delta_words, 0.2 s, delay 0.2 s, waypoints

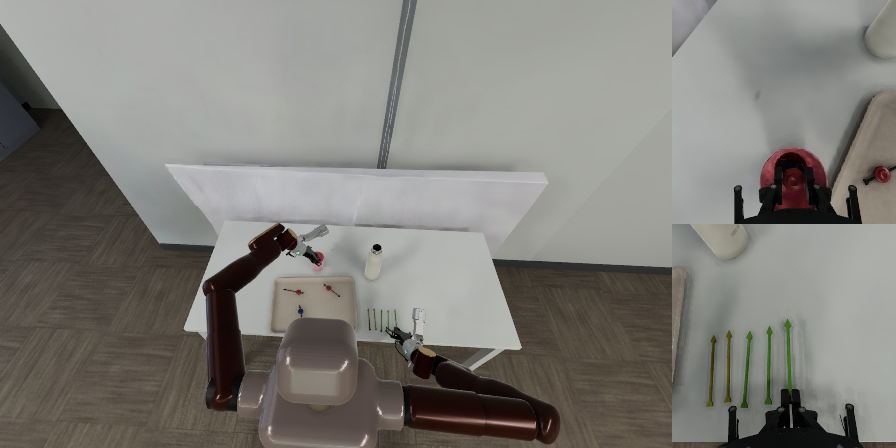R 264 1210 425, -14 71 69, 96 27 -9, 3. L -77 1147 738, 44 87 24, 48 0 -88, 23. Camera 1232, 1 77 63, 100 -1 0

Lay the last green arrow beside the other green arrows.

R down 3 near 1 tipaway 0 close 3 L right 1 down 2 ccw 1 close 14
